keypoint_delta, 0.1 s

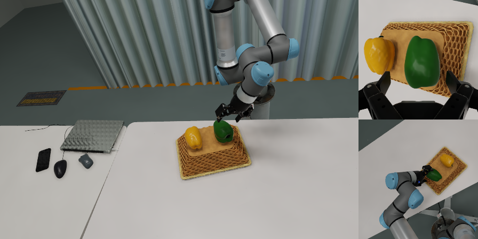R 36 837 791, -46 87 14, 88 43 22, 88. Camera 1039, -15 70 70, 98 20 0

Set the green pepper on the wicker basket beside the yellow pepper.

R503471499495499499503503500
